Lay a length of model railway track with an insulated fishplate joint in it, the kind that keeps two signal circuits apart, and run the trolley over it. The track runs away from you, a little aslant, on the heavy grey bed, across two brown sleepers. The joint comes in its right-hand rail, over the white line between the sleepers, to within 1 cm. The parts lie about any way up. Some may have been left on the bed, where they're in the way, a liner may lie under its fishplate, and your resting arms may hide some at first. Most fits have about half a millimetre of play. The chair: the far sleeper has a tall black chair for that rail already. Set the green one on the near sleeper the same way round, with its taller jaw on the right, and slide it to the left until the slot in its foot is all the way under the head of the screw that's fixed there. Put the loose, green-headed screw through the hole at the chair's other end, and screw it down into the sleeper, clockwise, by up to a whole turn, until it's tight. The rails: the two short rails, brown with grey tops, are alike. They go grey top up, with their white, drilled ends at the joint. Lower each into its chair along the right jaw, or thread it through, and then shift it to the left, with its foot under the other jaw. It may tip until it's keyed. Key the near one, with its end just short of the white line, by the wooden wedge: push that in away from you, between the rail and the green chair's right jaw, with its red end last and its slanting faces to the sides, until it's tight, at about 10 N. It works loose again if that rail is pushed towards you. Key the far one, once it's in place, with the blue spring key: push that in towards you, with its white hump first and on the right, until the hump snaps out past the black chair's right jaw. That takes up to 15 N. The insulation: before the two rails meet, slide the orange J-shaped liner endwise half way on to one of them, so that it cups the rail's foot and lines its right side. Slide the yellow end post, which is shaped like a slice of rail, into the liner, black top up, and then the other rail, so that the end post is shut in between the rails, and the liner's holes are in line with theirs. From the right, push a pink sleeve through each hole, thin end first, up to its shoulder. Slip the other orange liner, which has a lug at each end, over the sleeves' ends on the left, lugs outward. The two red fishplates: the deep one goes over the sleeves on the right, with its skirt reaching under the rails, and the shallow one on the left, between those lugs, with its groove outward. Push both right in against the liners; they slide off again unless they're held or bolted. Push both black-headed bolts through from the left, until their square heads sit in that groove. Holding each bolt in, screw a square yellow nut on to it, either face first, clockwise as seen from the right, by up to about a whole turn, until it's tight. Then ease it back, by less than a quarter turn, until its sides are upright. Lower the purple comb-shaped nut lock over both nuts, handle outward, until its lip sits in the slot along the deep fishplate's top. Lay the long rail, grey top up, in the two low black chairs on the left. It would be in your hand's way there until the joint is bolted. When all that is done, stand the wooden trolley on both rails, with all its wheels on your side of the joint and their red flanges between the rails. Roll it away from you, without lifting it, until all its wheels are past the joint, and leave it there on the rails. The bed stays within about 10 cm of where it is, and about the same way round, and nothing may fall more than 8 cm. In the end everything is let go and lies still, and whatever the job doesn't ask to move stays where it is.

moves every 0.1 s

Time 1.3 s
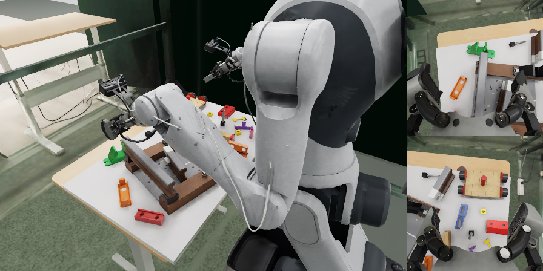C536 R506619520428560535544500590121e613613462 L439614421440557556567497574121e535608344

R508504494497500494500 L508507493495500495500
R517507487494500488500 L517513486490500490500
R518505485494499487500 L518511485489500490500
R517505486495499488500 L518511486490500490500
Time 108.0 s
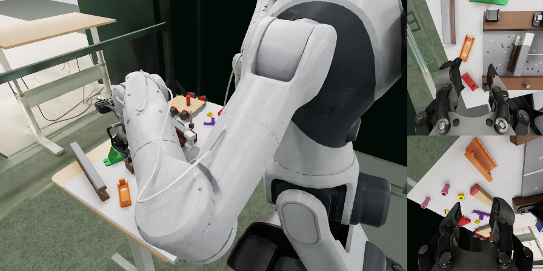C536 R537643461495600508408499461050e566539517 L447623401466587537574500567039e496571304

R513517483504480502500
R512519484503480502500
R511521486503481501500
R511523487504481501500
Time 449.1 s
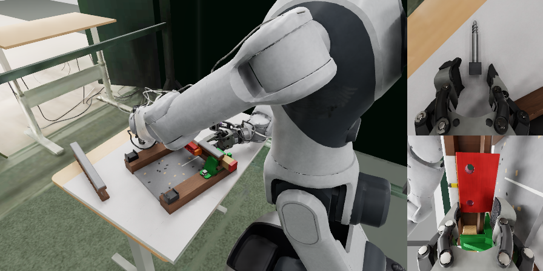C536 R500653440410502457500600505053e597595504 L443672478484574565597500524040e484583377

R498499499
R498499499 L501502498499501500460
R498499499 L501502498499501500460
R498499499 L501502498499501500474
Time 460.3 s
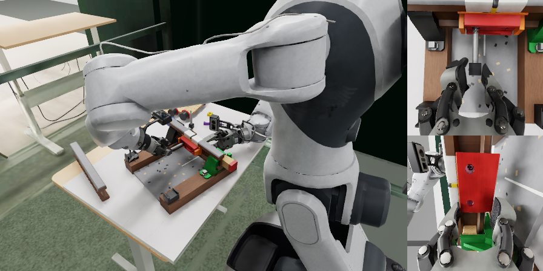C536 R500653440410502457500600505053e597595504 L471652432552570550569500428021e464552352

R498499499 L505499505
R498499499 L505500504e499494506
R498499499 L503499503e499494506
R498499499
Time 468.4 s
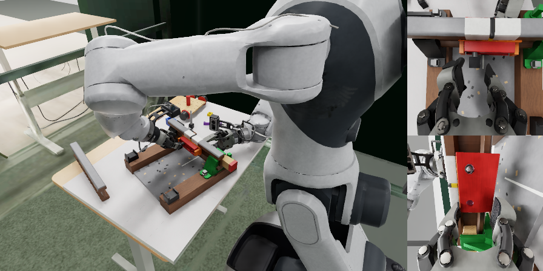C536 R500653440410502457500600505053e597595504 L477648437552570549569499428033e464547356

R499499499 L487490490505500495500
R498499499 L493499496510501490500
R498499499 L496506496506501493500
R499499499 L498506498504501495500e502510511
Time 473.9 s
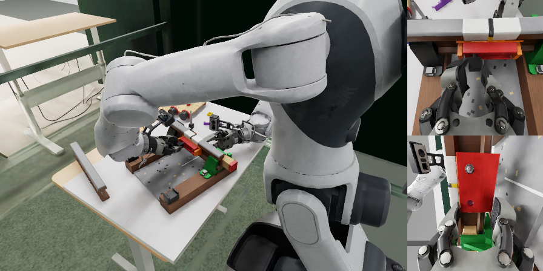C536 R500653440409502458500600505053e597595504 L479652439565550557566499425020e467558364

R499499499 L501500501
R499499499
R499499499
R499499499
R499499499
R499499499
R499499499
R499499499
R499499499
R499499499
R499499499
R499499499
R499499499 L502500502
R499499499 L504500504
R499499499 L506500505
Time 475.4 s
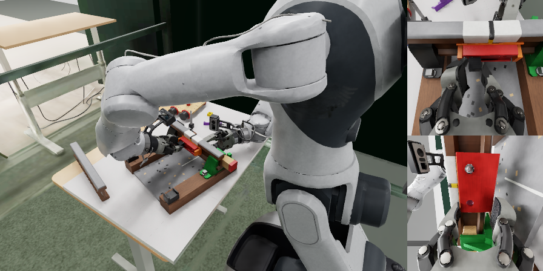C536 R500653440409502458500600505053e597595504 L480652440565550557566499425020e467558364

R499499499 L506500505
R499499499 L504500503
R499499499 L503500503
R499499499 L503500502
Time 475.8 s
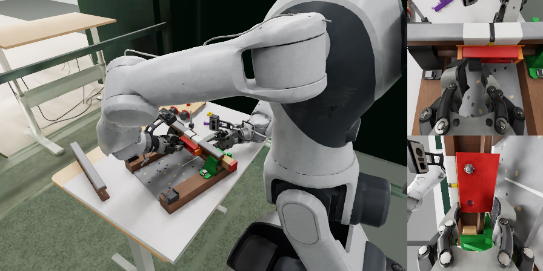C536 R500653440409502458500600505053e597595504 L481652441565550557567499425020e467558364

R499499499 L503500502
R499499499 L502500502
R499499499 L502500502
R499499499 L503500502
R499499499 L502500502
R499499499 L502500502
R499499499 L502500502
R499499499 L502500502
R499499499 L502500502
R499499499 L502500502
L502500502
R499500500 L502500502
R499500500500500500514 L502500502
R499499500500500500510 L502500501
R499499500500500500508 L502500501
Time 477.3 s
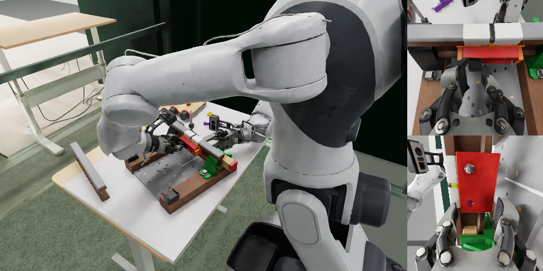C536 R500653440410502457500600505061e597595504 L481652441565550557566499425020e467558365

L502500501
L502500501
L502500501
L502500501
L502500501
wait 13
R507500503
R513500506
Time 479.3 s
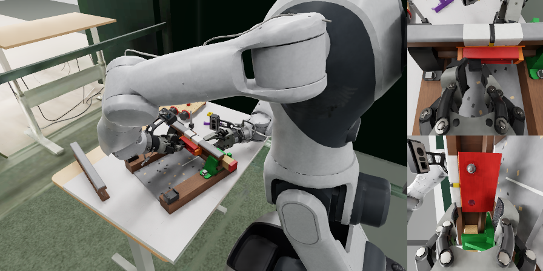C536 R501652441410502457500600505062e598594505 L481652441565550557567499425020e467558365

R521501511501500500476
R527502514502499499476
R523505516508495496485
R517505516513491494500e516479518
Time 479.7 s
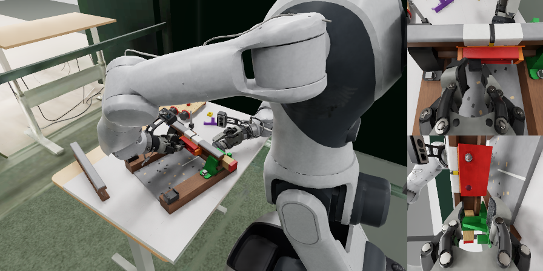C536 R510654445413509452503599513039e604589509 L481652441565550557567499425020e467558365

R510501519515490494500e513476519
R509501520515491495500
R508500519514490495500
R510502518514490494500
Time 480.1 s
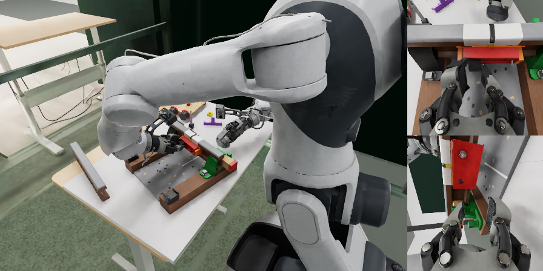C536 R515655451423528443509594534039e608579516 L481652441565550557567499425020e467558365

R509501519515490495500
R509501518515490495500
R508501518515490495500
R509501517515490494500
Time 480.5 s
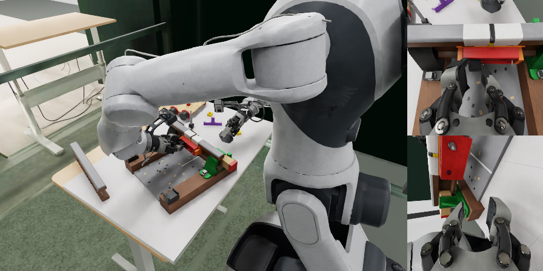C536 R520657457436548440510583555039e610571520 L481652441565550557567499425020e467558365

R509501517514490494500
R508500517514490495500
R508502518515490495500
R508501517514490495500
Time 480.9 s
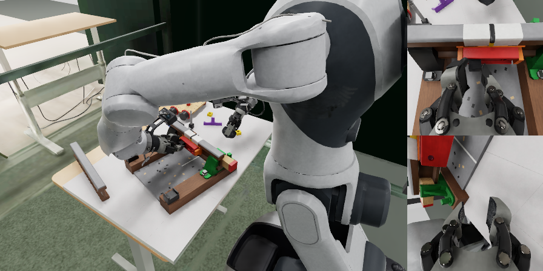C536 R524658464450566443507568573039e610565523 L481652441565550557567499425020e467558365

R508501517514490495500
R508501517515490495500
R508501516515490495500
R508501515514490495500
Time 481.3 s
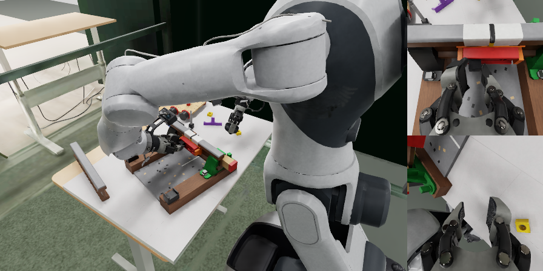C536 R529660471465581453501551586039e609562524 L481652441565550557567499425020e467558365

R509502515514489494500
R508502515514489494500
R507501514514489495500
R507501514514489495500
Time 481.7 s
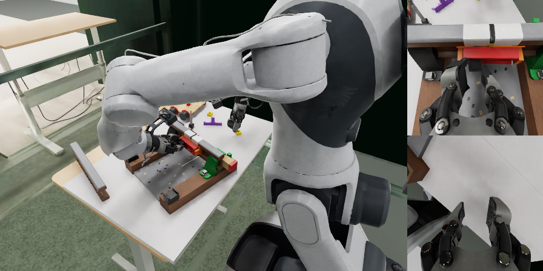C536 R534661477480592467491532594039e606559525 L481652441565550557567499425020e467558365

R508502514514489494500
R508502514514489494500
R503500506508494497500
R502500505507494498500
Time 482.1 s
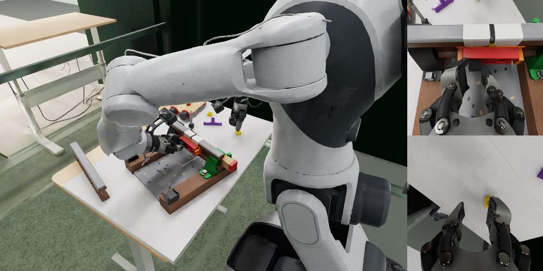C536 R537662482490598481481517597039e601558525 L481652441565550557566499425020e467558365

R505502509509493497500
R505502508508493497500
R502501504505496498500
R501500503504497498500
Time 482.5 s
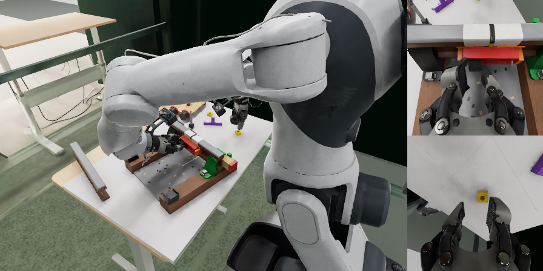C536 R539663485495599490475508596039e598557525 L481652441565550557566499425020e467558365

R502501504505496498500
R503501505505495498500
R503501505505495498500
R502501505506496498500
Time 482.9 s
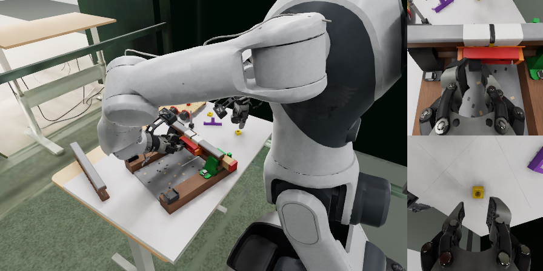C536 R541663488499600498469502595039e596557525 L481652441565550557566499425020e467558365

R501500503504497499500
hold
hold
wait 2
R499508500
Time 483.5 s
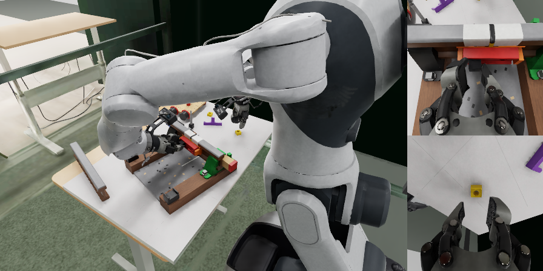C536 R541664489499600500467500595039e595557525 L481652441565550557566499425020e467558365

R499514500
R501515499
R502513499
R501508499
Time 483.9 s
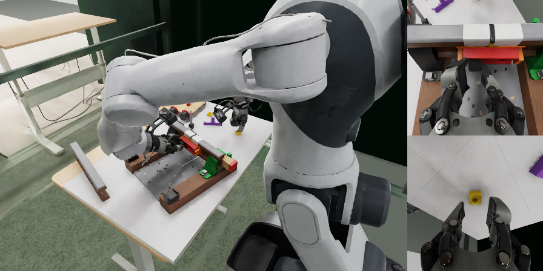C536 R540668489499600500467499594039e593559525 L481652441565550557566499425020e467558365

R501506499
R501507499
R501509499
R501509499
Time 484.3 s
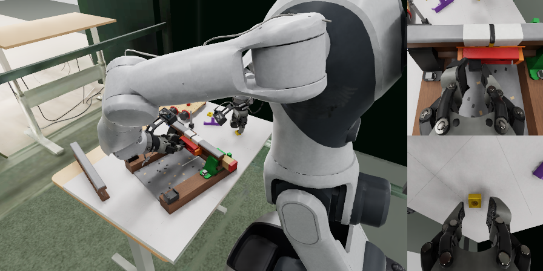C536 R540671489499600500467500594039e592560524 L481652441565550557566499425020e467558365

R501508499
R501506499
R501503499
R501502499
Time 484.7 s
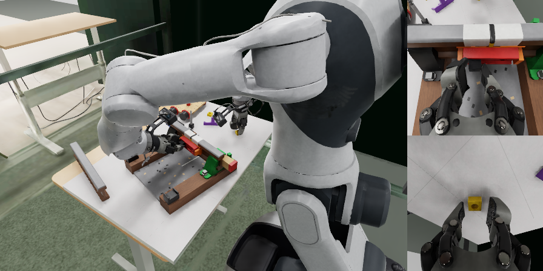C536 R540672489499600500467500594039e591561524 L481652441565550557566499425020e467558365

R501501499500500499462
R501501499500500499462
R501501499500500500475
R500501499500500500480
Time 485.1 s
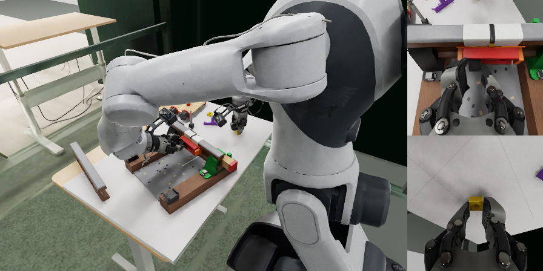C536 R540672489500600501467499594021e591561524 L481652441565550557566499425020e467558365

R501501499500500500480
R501501499500501500480
hold
R501501499
R501501499
R501501499
R501501499
R501501499
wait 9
R500489498499499500490
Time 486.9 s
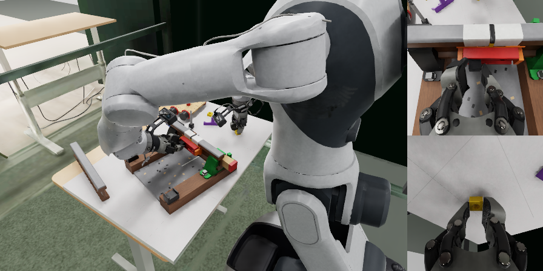C536 R541672488500600500467500594021e592560524 L481652441565550557566499425020e467558365

R499476497500499501490
R491475498502494508490
R487481497504489513490
R490486494504488513490
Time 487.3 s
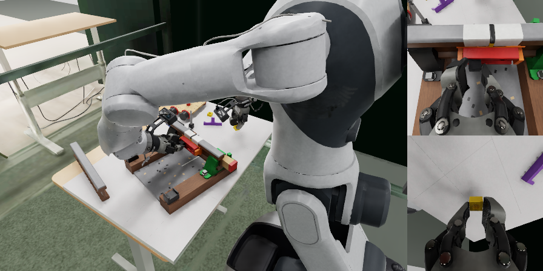C536 R538664486488599503457492590021e595557525 L481652441565550557566499425020e467558365

R489487492504488514490
R489487493504489514490
R490487492504489513490
R489487493504488513490
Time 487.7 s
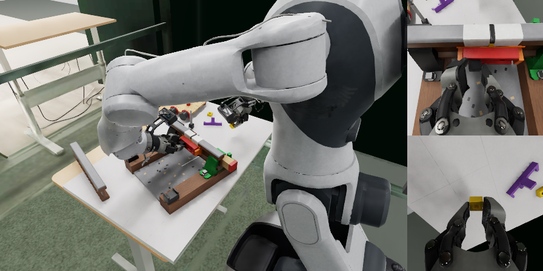C536 R533659483467594505445476580021e599555526 L481652441565550557566499425020e467558365

R490487492504488513490
R490487493504488513490
R490488492504488513490
R489488493504489513490
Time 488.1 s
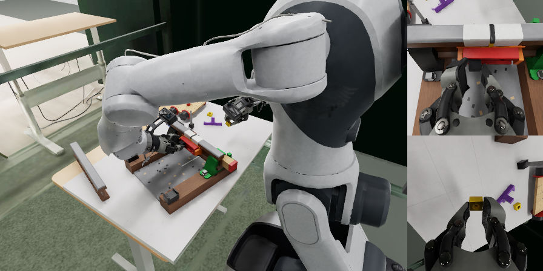C536 R528654479448586503438460567021e602554526 L481652441565550557566499425020e467558365

R490489493504489513490
R489490493505488514490
R490491493504488513490
R490493492504489513490
